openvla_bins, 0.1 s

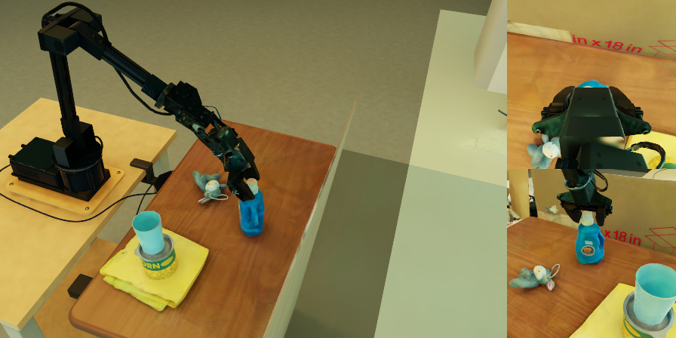R -8 31 890, 49 71 51, -18 65 -73, 42. Camera 730, 0 -74 -67

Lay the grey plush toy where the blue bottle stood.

127 121 124 128 128 130 210
